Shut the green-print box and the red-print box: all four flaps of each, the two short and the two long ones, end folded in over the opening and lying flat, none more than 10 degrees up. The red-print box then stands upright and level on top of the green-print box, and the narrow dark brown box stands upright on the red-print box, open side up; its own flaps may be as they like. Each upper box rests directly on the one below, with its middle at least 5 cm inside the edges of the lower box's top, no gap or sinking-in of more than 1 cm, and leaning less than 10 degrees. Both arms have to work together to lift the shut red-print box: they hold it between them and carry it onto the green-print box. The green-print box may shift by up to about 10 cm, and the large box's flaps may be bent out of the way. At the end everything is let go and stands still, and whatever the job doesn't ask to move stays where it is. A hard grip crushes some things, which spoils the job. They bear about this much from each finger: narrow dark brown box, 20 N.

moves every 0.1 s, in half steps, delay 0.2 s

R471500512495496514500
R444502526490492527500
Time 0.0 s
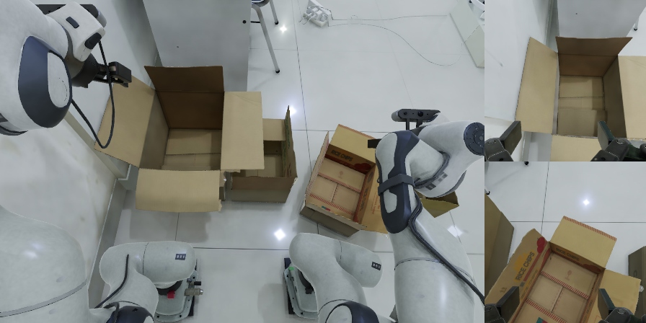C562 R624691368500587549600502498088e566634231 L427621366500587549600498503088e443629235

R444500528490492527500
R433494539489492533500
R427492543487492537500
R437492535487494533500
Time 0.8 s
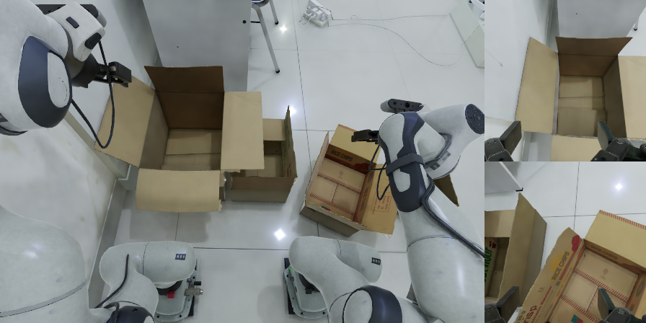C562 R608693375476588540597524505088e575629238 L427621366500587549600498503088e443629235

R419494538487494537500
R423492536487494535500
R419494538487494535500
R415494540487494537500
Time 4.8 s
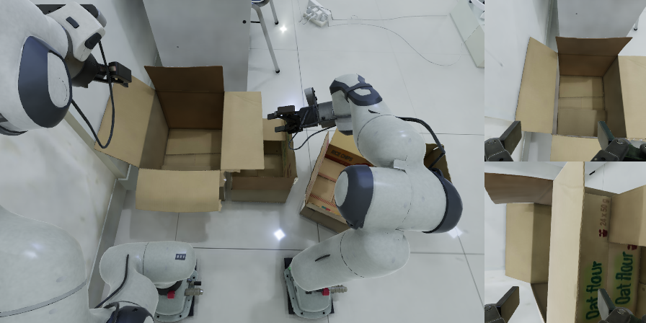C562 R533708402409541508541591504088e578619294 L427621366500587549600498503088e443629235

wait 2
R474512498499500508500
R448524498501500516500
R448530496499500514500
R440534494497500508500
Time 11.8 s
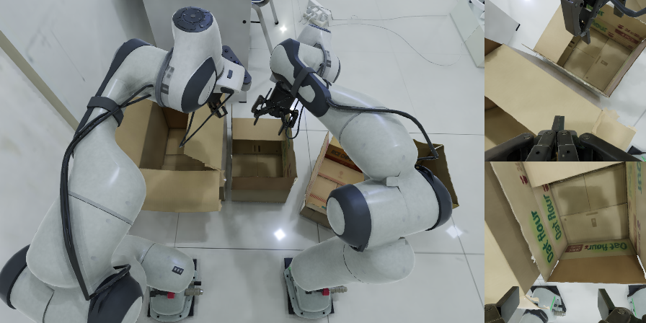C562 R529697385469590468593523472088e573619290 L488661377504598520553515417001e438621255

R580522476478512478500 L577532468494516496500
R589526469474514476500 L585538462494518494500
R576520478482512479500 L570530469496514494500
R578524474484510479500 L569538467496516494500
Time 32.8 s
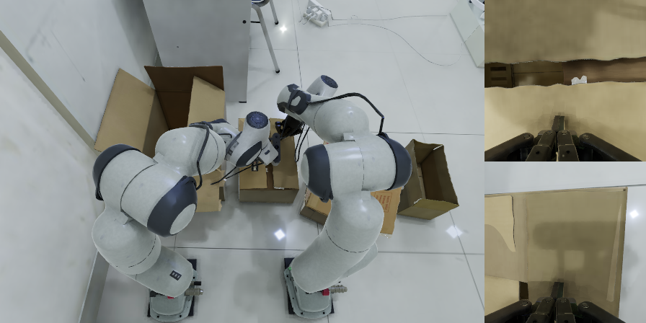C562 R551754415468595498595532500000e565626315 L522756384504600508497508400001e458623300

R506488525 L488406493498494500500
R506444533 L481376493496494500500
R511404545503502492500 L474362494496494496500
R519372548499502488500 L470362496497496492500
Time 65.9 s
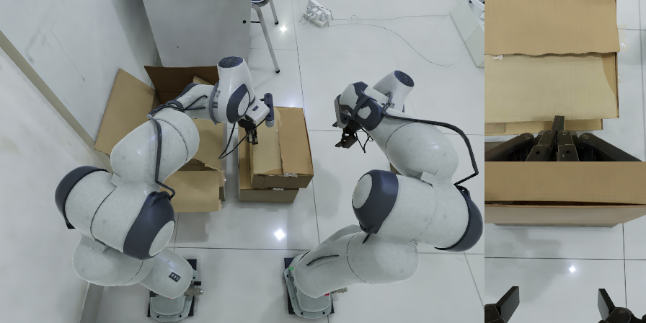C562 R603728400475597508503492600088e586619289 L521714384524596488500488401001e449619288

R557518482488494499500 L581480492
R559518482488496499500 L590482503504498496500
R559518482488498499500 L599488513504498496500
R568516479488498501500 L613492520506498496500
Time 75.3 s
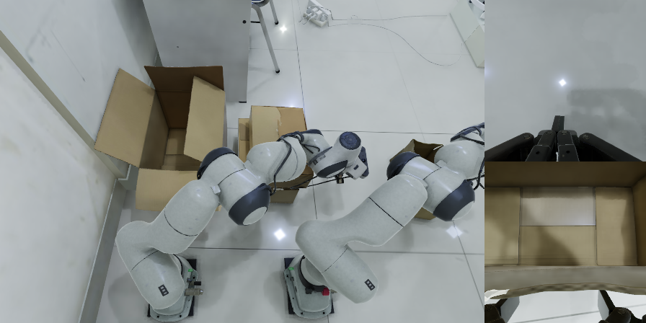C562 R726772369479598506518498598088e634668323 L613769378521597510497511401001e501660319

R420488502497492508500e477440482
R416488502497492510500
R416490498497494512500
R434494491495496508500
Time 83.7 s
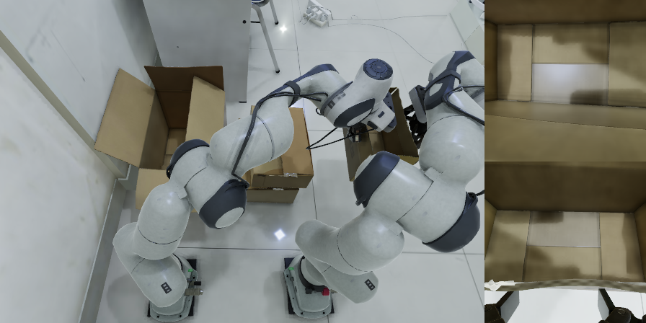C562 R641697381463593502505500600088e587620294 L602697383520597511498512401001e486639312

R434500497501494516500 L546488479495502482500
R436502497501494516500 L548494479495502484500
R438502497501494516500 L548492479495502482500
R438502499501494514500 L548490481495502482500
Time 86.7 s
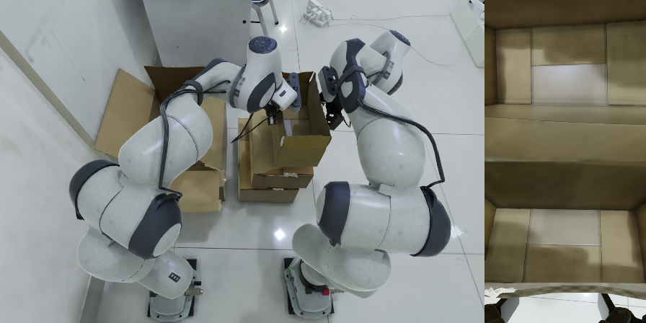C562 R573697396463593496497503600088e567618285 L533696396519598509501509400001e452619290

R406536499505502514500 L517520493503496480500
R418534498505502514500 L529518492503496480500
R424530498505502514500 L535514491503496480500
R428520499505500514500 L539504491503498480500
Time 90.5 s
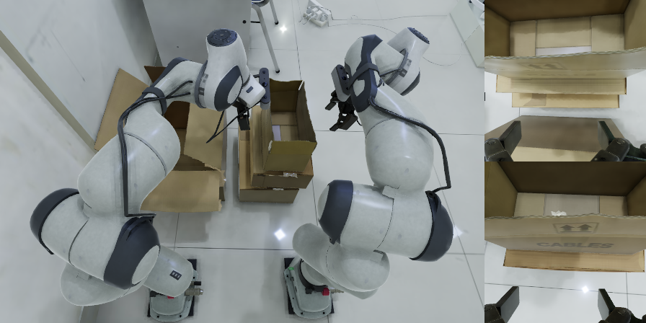C562 R583692394464593497498502600088e568618284 L512687392519598510501510400088e443618277

L502500496
R500500504 L502500496
R500498504
R500498506
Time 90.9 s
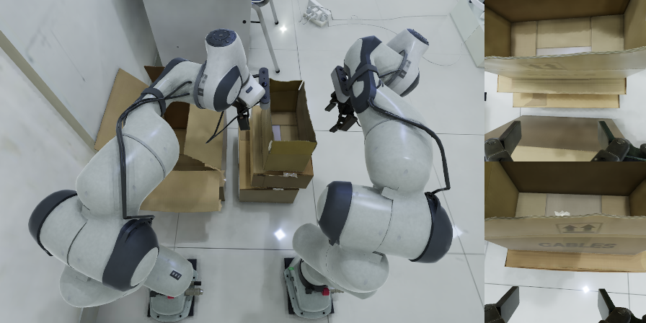C562 R583693393464593497498502600088e568618284 L512687391520597510501510401088e443618276

R498498506
R498498506
R498498506
R498498506
R498498506
R498498504
R496498504
R496500502
R498500502
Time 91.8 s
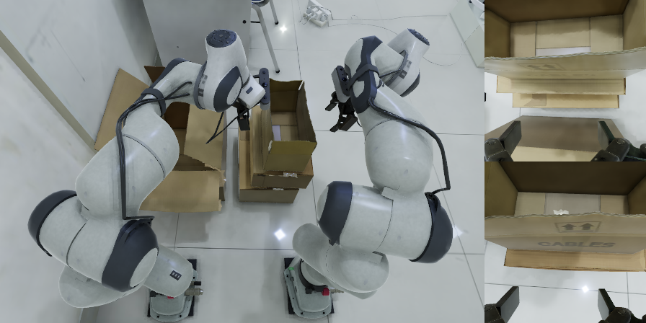C562 R583693393464593498498502600088e568618284 L512687391520597510501510401088e443618276

hold
hold
hold
hold
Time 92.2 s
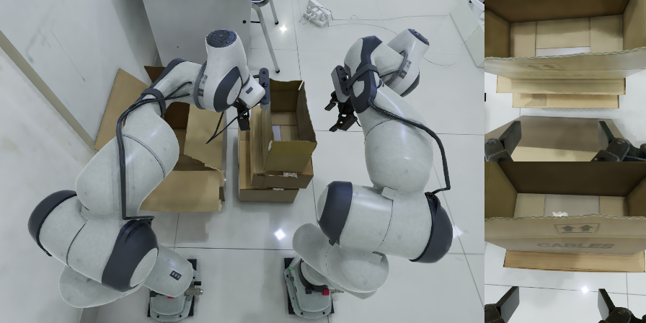C562 R583693393463593498498502600088e568618284 L512687391520597510501510401088e443618276

hold
hold
hold
hold
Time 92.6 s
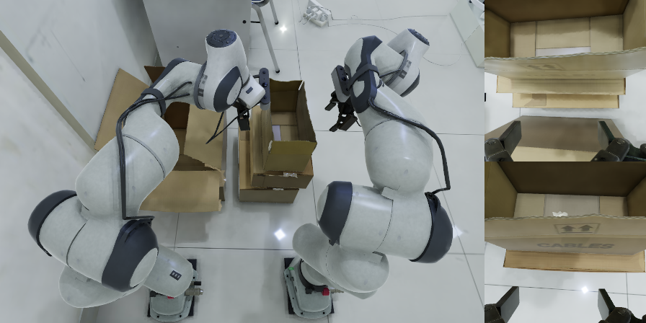C562 R583693393463593498498501600088e568618284 L512687391520597510501510401088e443618276

hold
hold
hold
hold
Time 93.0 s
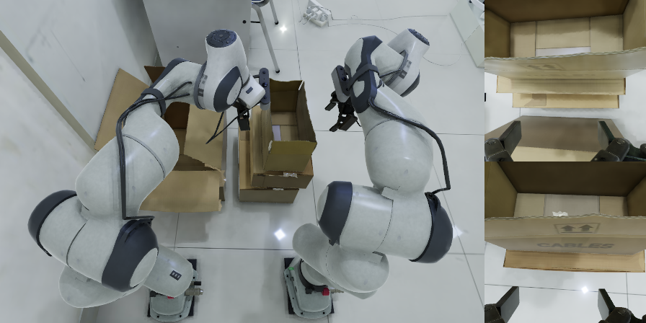C562 R583693393463593498498501600088e568618284 L512687391520597510501510401088e443618276

hold
hold
hold
hold
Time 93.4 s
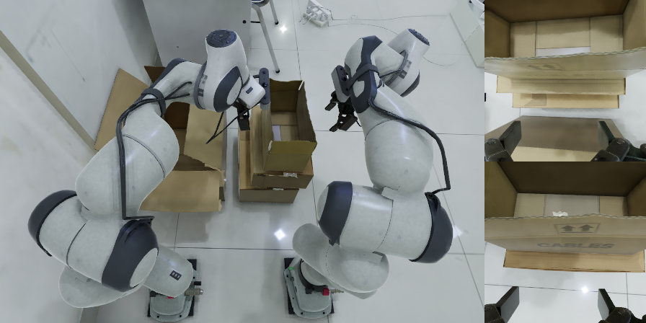C562 R583693393463593498498501600088e568618284 L512687391520597510501510401088e443618276

done
